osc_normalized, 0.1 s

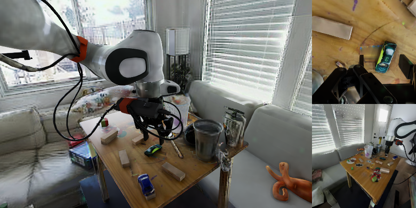R 459 -77 73, 1 -1 -100, -29 96 -1, 58. Camera 127 -451 416, 63 67 -39, 72 -70 -4

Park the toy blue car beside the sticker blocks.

[-0.062, -0.051, 0.018, 0.000, 0.001, 0.116, -0.32]
